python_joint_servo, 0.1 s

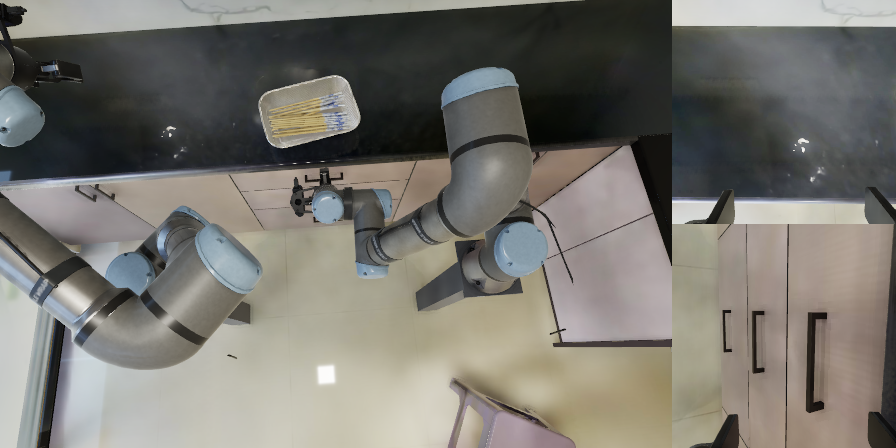R joints -2 -116 -130 -22 60 -4, 283 -9 -37, 50 0 -87, 87 2 50, 87. L joints -43 -54 -109 -86 69 41, 378 517 431, 50 0 -87, 2 -100 1, 87. Camera -187 -16 1095, 30 -1 -95, -8 -100 -1
right.servo_j([-0.034, -2.028, -2.270, -0.392, 1.047, -0.073])
right.gripper.move(0.087)
left.servo_j([-0.757, -0.938, -1.909, -1.495, 1.205, 0.721])
left.gripper.move(0.087)

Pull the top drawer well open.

right.servo_j([0.005, -2.233, -2.302, -0.188, 0.960, 0.006])
right.gripper.move(0.088)
